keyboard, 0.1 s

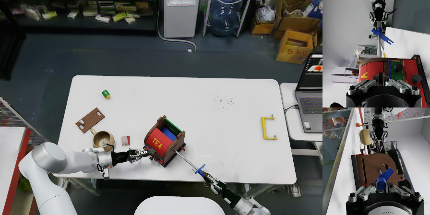R 164 1234 303, -73 1 68, 7 -99 9, 20. L -63 1223 399, 98 9 18, -8 99 -8, 9. Camera 1338, -2 89 46, 100 2 0

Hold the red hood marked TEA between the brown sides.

R> a2 w2 x20 L> x9
